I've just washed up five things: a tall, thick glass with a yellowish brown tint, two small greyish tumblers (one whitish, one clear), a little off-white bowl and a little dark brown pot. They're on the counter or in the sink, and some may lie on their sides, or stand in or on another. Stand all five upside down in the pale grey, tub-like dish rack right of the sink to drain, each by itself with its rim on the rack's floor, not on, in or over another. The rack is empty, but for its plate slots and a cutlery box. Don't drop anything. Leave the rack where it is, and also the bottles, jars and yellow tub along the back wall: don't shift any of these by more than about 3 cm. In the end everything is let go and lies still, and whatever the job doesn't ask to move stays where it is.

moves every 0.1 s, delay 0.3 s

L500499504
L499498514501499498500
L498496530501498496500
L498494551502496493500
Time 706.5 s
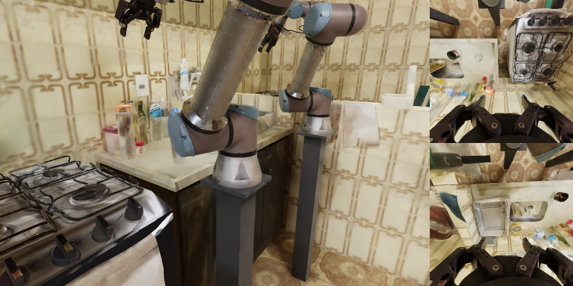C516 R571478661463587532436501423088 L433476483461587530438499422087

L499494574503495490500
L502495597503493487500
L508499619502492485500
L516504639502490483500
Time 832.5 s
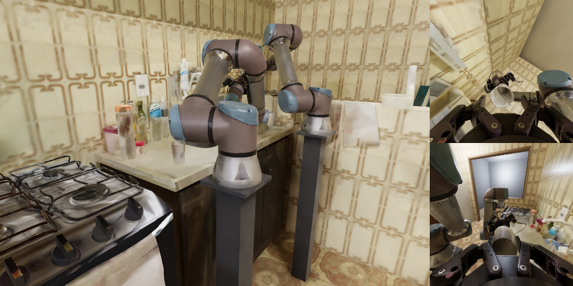C516 R550500659470542414406500533057 L545506645530458586557436449087

L498501495
L498501495
L498501496
L498501496
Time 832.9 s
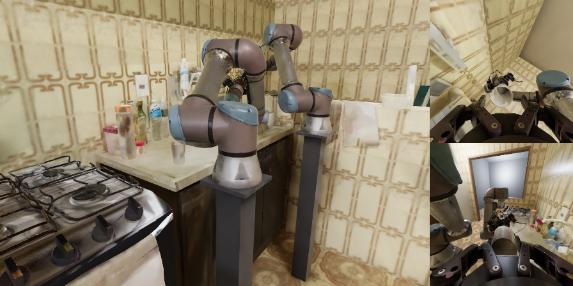C516 R550500659470542414406500533057 L544507644530458586557436449087

L498501496
L498501496
L498501496
L498501496
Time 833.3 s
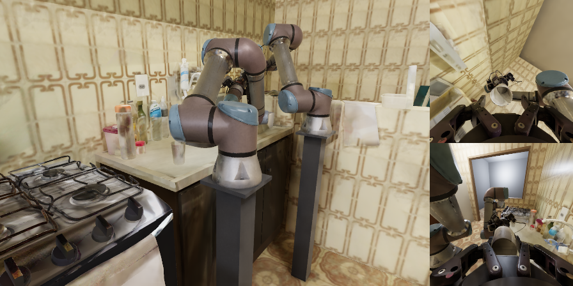C516 R550500659470542414406500533057 L544507643530458586557436449087

L498501496
L498500496
L498500496
L498500497
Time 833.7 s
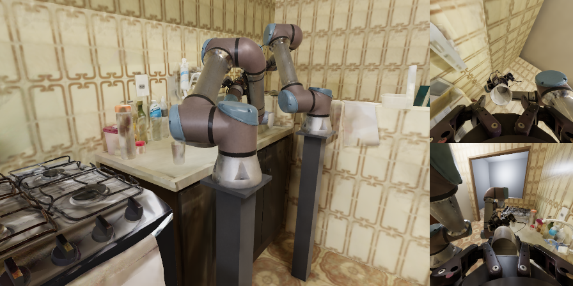C516 R550500659470542414406500533057 L544507642530458586557436449087

L498500498
hold
hold
hold
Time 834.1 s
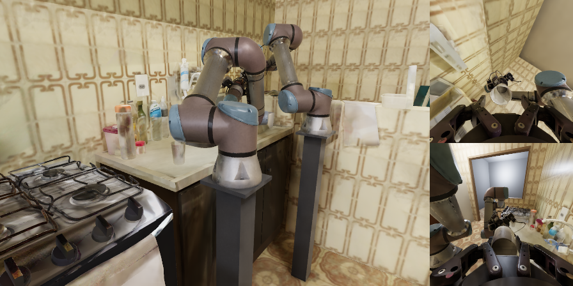C516 R550500659470542414406500533057 L543507641530458586557436449087

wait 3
R501503499502500499490
R504513498505499497490
R509529497510498493490
R514547498516497489490
R518566501522497485490
R521582509529498481490
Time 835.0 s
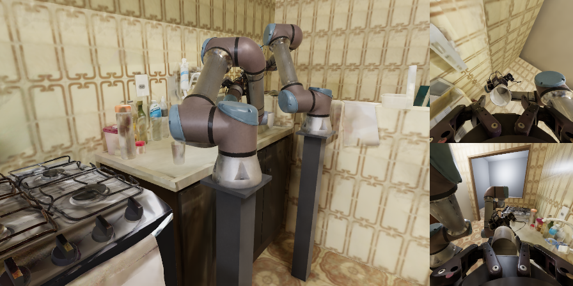C516 R551502659470543415406500533057 L543507641530458586557436449087

R523594519534500478490
R522602532539503476490
R520604546543507476490
R517600559546511477490
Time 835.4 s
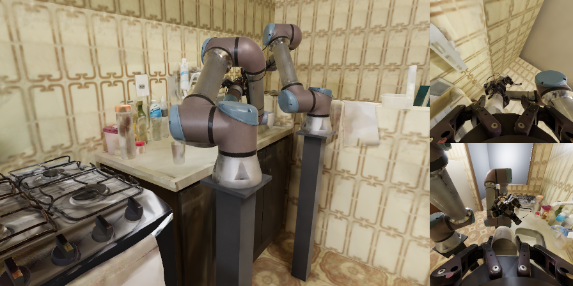C516 R555516659479560423405506531057 L543507641530458586557436449087

R513592570547514480490
R509580577546517483490
R505566578543518487490
R501551574538518490490
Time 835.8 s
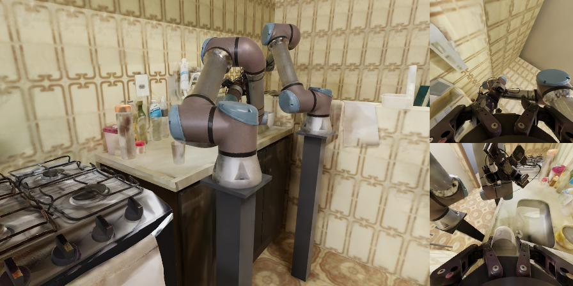C516 R559538667490582444408513536057 L543507641530458586557436449087

R499537564532516494490
R498524548524512496490
R498514532516508498490
R499507519509504499490
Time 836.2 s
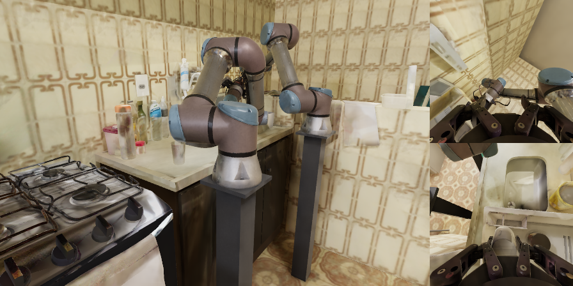C516 R562558684497598479415509553057 L543507641530458586557436449087

R499502510505502499490
R500500505
R500499502
hold
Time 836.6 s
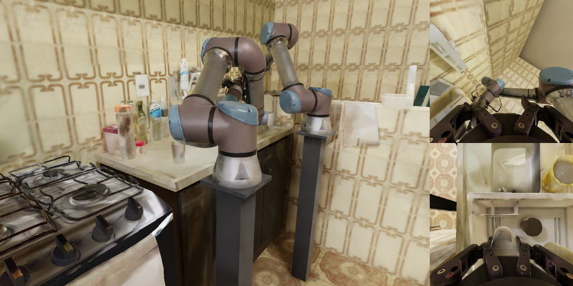C516 R561564695500600498421501562057 L543507641530458586557436449087

hold
hold
hold
hold
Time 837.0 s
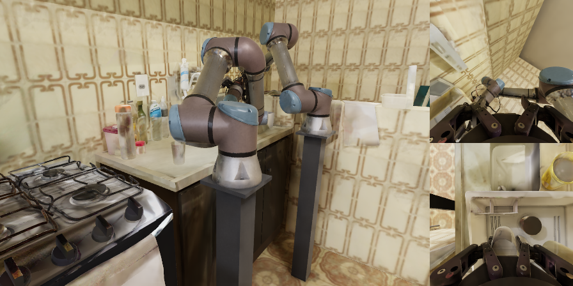C516 R561564696500600500421500562057 L543507641530458586557436449087

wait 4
R498519499
R495553495
R493570492
R494563491
R496546493
R498527495
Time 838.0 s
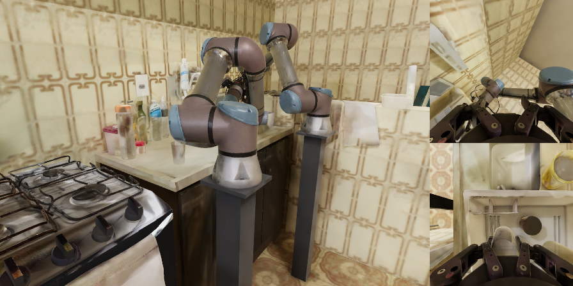C516 R561568696500600500421500562057 L543507641530458586557436449087

R499515497
R500508498
R500505498
R500503499
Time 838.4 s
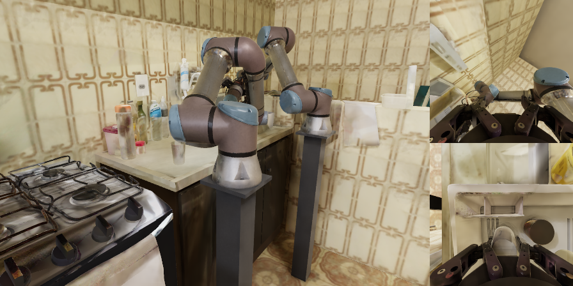C516 R560580695500600500421500562057 L543507641530458586557436449087

hold
hold
hold
R500500500
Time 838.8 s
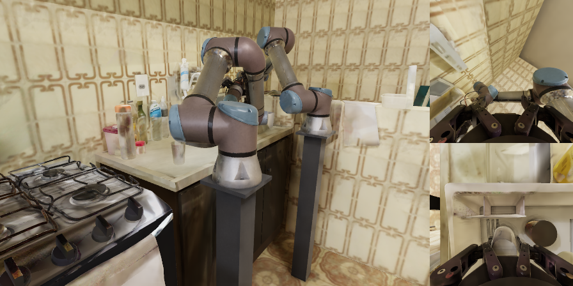C516 R559581694500600500421500562057 L543507641530458586557436449087

R500501500
hold
R500503500
R500503500
R500504500
R500504500
R500504500
R500504500
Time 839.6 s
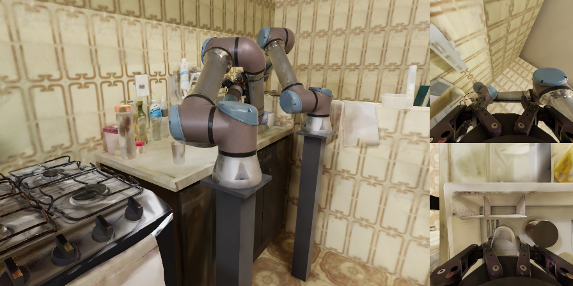C516 R559582694500600500421500562057 L543507641530458586557436449087

R500504500
R500504500
R500504500
R500504500
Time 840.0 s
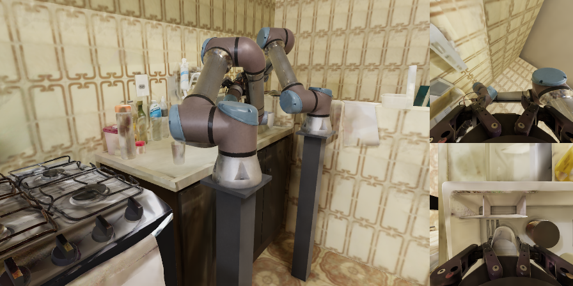C516 R559583694500600500421500562057 L543507641530458586557436449087

R500505500
R500500500
hold
R500499500
R500498500
R500497500
R500496500
R500496500
R500496500
R499497501
R499497501
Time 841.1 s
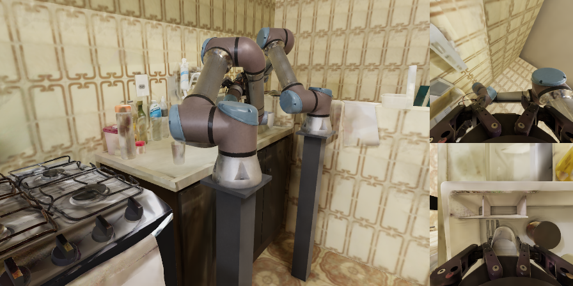C516 R559584694500600500421500562057 L543507641530458586557436449087

R500498501 L499500500
R500498501 L496501503498499500500
L492501506495499501500
L485502510491498501500
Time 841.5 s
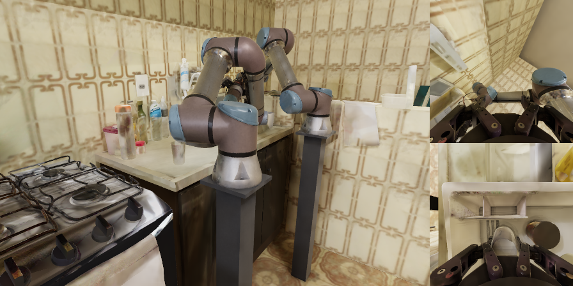C516 R559583694500600500421500562057 L543507641530458586557436449087

L477502513487497502500
L470505516483496502500
L463508516479494502500
L455512516476493502500
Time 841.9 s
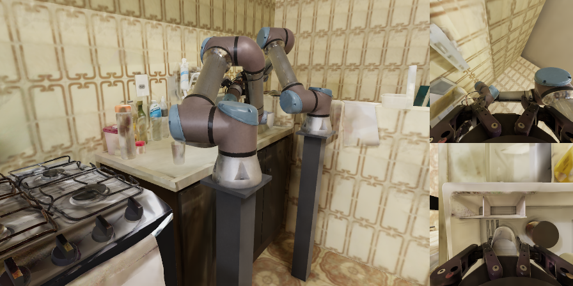C516 R559583694500600500421500562057 L541508642530462587558434452087

L448516513472492502500
L441522508469491502500
L435528501467491502500
L429534491464490501500
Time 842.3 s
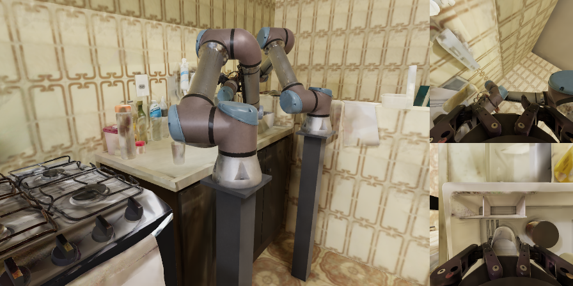C516 R559583694500600500421500562057 L533510646526477594561428465087

L424540481462489501500
L421545468461488500500
L419550455459487500500
L418555441458487499500
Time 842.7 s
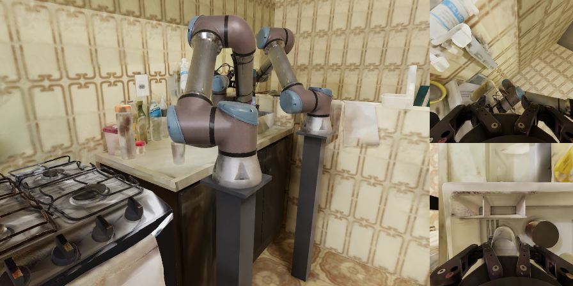C516 R559583694500600500421500562057 L518517647519504598564423491087

L419558426457486498500
L421561412457485497500
L440547427467489498500
L444547418468488497500
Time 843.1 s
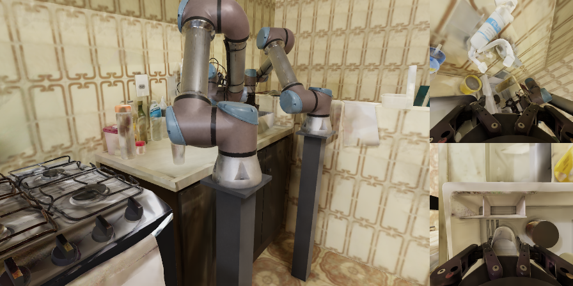C516 R559583694500600500421500562057 L499528639510537592563426523087

L447548407467488497500
L447551392465487496500
L459540411472489497500
L461540401471489496500
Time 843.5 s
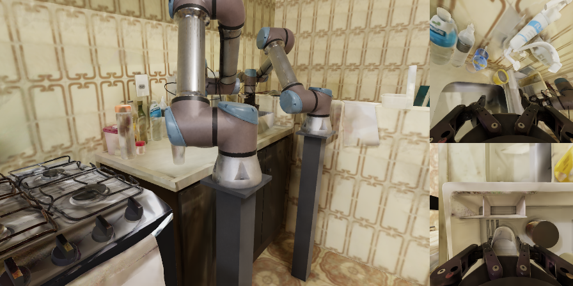C516 R559583694500600500421500562057 L483541620502564577558436551087

L465539393470489496500
L467541381468488495500
L475532404475490496500
L478530399474490496500
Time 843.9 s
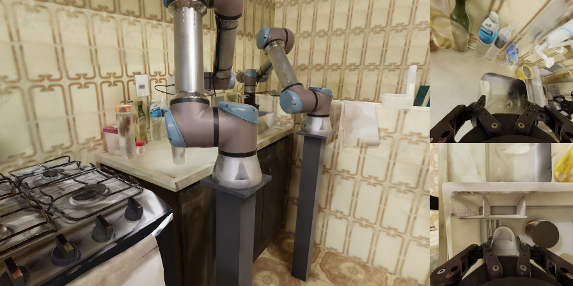C516 R559583694500600500421500562057 L472552597497581558550451571087

L482528396475490496500
L485528390474490496500
L488526388474490496500
L492523392475491496500
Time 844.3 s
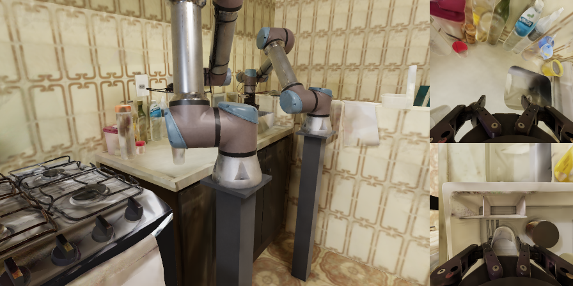C516 R559583694500600500421500562057 L465561571496593537542468585087

L495520402478492496500
L497516416481493496500
L499512432485494497500
L500508451489496498500
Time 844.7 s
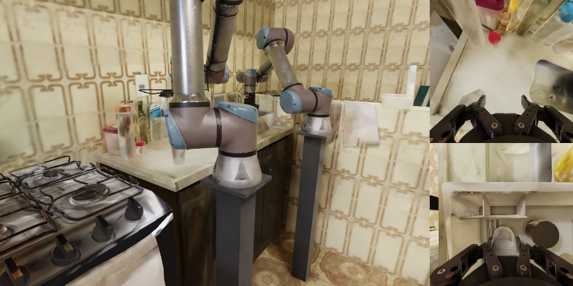C516 R559583694500600500421500562057 L462567545497599516534486593087

L500504468493497499500
L500502482496498499500
L499501490
L499500495
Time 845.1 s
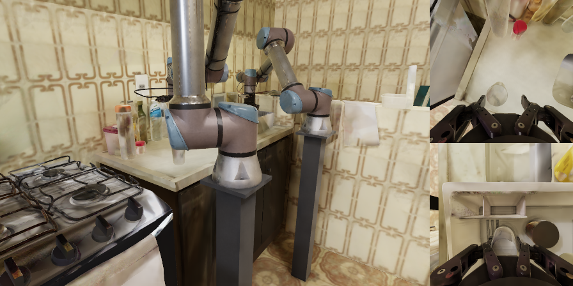C516 R559583694500600500421500562057 L461571528499600502529498596087

L500500498
hold
hold
hold
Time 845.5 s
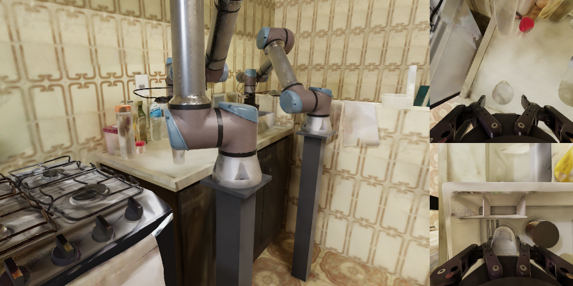C516 R559583694500600500421500562057 L461571525500600500527500596087

R500500500500500500516 L499503500
R500500500500500500516 L498507500
R500500500500500500516 L497512501
R500500500500500500516 L496517502
R500497500500500500516 L497520502
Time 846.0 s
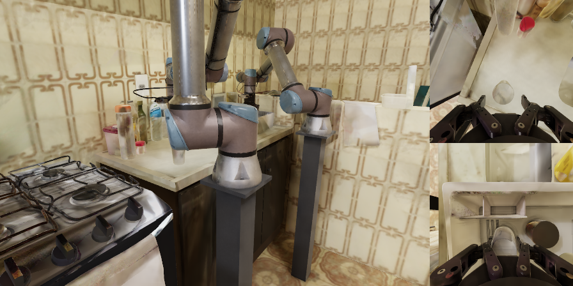C516 R559583694500600500421500562057 L461571525500600500527500596087

R500494500 L497522502
R500491500 L498523501
R500488500 L499524501
R500486501 L499522500
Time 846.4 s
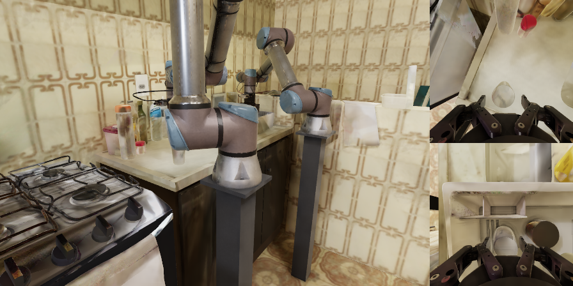C516 R559583694500600500421500562073 L461575525500600500527500596087

R500486501 L499519500
R500485501 L500514500
R500485501 L500510500
R500485501 L500506500500500500460
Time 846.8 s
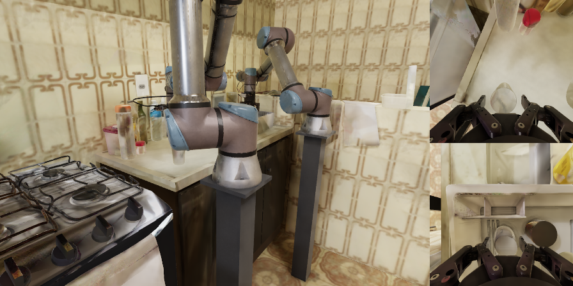C516 R559581694500600500421500562073 L460580525500600500527500596087

R500485501 L500504501500500500460
R500485501 L500502501500500500460
R500486501
R500486501 L500501500500500500460
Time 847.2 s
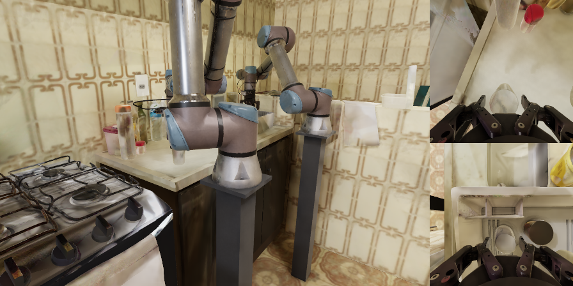C516 R559578694500600500421500562073 L460582525500600500527500596087

R500486501 L500501500500500500460
R499484499499500501500 L500495500500501500460
R498483498 L500489500500501500460
R493477490493499504500 L502476502502501500490
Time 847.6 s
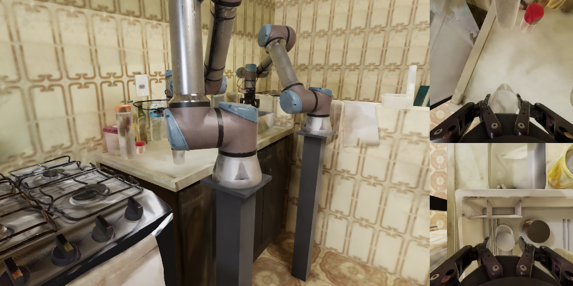C516 R559574694500600500421500562073 L460583525500600500527500596065

R489471482489499506500 L502464505504500499490
R483465472482498509505 L506454510506500499490
R479461464477497512505 L509449515509500498490
R476459459474497514508 L513446520511500497490
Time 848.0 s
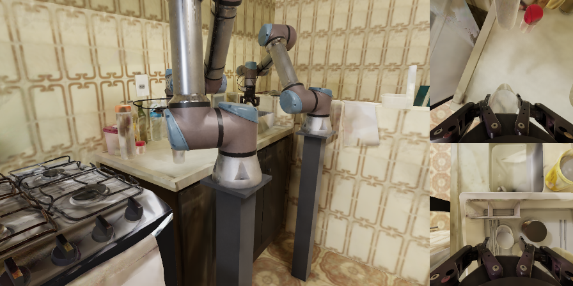C516 R559571693499600497421501562073 L460581525500600500527500596065

R474459455471497515508 L517444525512500496490
R473459454470497515509 L519444528513500496490
R473458453470497516506 L521443531514500496490
R472458453470497516507 L523443533515500496490
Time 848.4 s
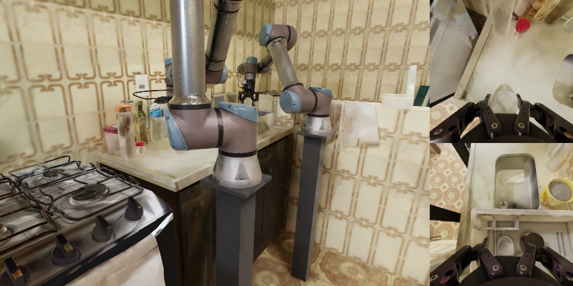C516 R554562685490598480420504560077 L462570528502600506527493596065

R472458453470497516506 L524443534515500496490
R472458453469497516505 L525443535515500496490
R473458453469497516500 L525443536515500496490
R473458453469497516500 L525443537515500496490
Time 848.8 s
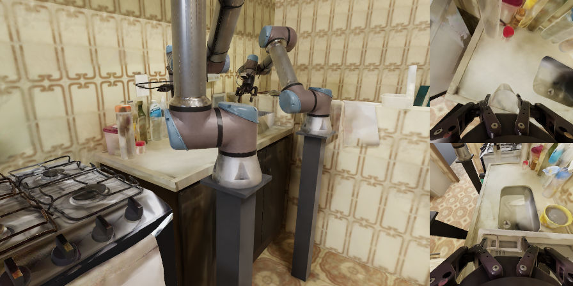C516 R548552673479587456417508556084 L467557535505598517527482595065

R473457454469497516500 L526442538515500496490
R473457454469497516500 L526442538516500496490
R472457454469497516500 L527442539516500495490
R472457454469497516500 L527442539516500495490
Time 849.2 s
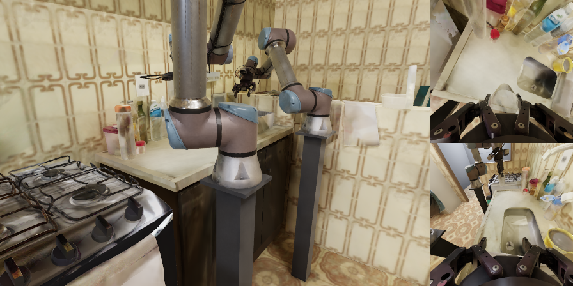C516 R541542662470570435415511551087 L473544544509595529526470592065

R472458454469497515500 L527442539516501495490
R473458454469497515500 L527442539516501496490
R473458454469497515500 L527442539516501496490
R473458454469497516500 L528442539516500496490
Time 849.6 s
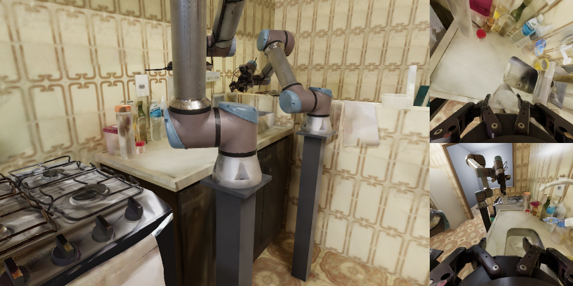C516 R534532650464546419412511545088 L479530553512590541524457587065

R473458455470497516500 L528442540516500495490
R473458455470497516500 L528441540516500495490
R473458455470497515500 L528441540516500495490
R473458455469497515500 L529442540516500495490
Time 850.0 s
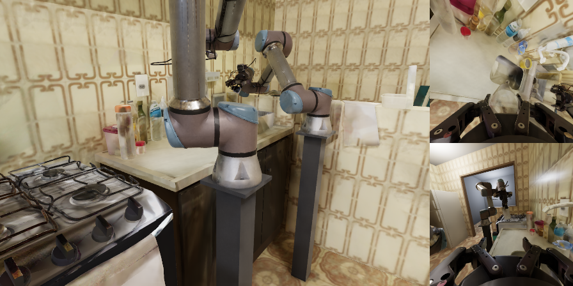C516 R528521639463519409409511540088 L486517562515584552523446581065

R473458455469497515500 L529442540516500496490
R474458455469497515500 L529442540516500496490
R474458455469497516500 L529442541516500496490
R474459457470498515500 L528444540515500496490
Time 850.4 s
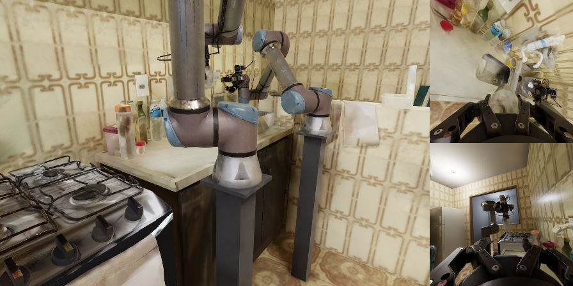C516 R522511628465490407406508534088 L492504572519576563520434573065

R475460458471498515500 L527445539515500496490
R479467465476498512500 L523454532513500496490
R483473471480499510500 L519462526510500497490
R489482480487499507500 L512474517507500498490
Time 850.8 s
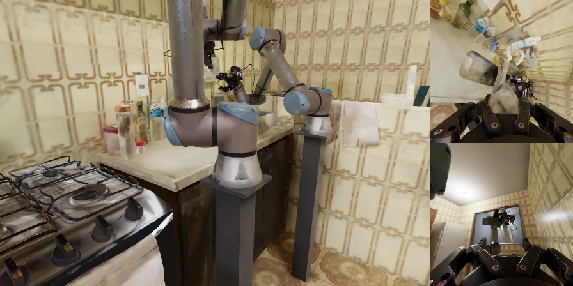C516 R515501617471462412405504530088 L499490582521566572518425564065

R494489488492499504500 L508483511504500499490
R497494493496500502500 L504490506
R499497497 L502494503
R500498498 L501496501
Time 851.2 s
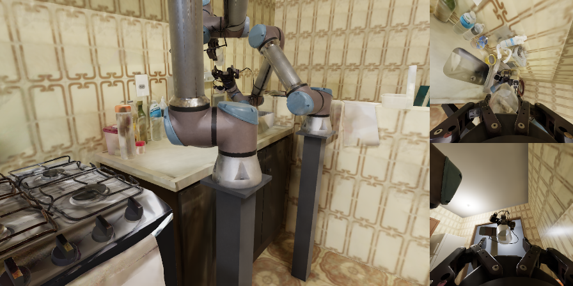C516 R511494610476445420404501529088 L504481588523559578516419557065

L500497501
L500497500
L500498500
hold
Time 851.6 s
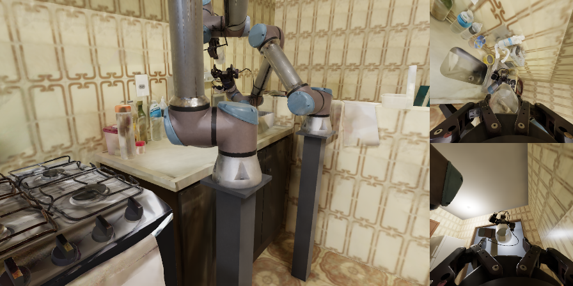C516 R510493609476443421404501529088 L505480589523558578516419556065

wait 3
R498496496
R497492492500499501500
R495484484500498501493
R493478477500498501493
R492475472500498501492
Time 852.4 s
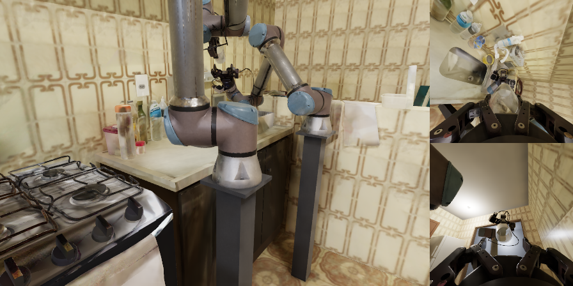C516 R510493608476443421404500529088 L505479589523558578516418556065

R491474468
R491476470
R492479472
R494484478
